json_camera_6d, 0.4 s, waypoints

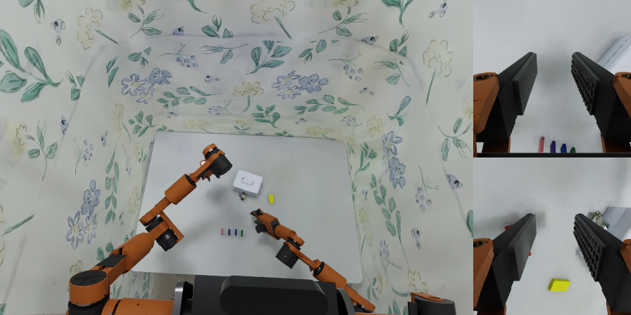R 82 261 1299, -37 -4 93, -42 -88 -21, 36. L -100 84 1293, -4 33 94, 95 -28 14, 34. Camera 1327, 0 -45 -89
{"right": {"position": [0.082, 0.261, 1.299], "rotation": [-0.829, 0.469, -0.306, -0.422, -0.882, -0.207], "gripper": 0.036}, "left": {"position": [-0.100, 0.084, 1.293], "rotation": [-0.307, -0.901, 0.307, 0.951, -0.278, 0.135], "gripper": 0.034}}

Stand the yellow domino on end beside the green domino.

{"right": {"position": [0.119, 0.219, 1.317], "rotation": [-0.416, 0.908, 0.045, -0.901, -0.405, -0.157], "gripper": 0.038}, "left": {"position": [-0.101, 0.084, 1.293], "rotation": [-0.307, -0.901, 0.307, 0.951, -0.278, 0.135], "gripper": 0.035}}
